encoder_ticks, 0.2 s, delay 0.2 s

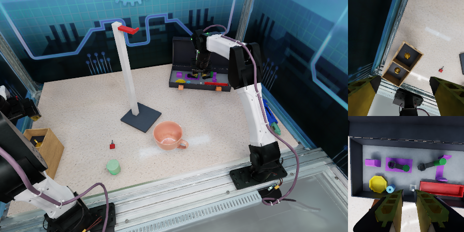R joints 6 138 124 -56 6 21, 549 -272 72, 34 -7 -94, -27 -96 -3, 22. L joints 28 83 86 -78 2 5, 261 435 228, 23 10 -97, 37 -93 0, 93. Camera -225 73 694, 64 -17 -75, -26 -96 0
2113,3622,3461,1407,2116,2283,22,2363,2996,3026,1160,2069,2105,93

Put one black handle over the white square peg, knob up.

2107,3652,3486,1349,2126,2348,23,2363,2996,3026,1160,2069,2105,93
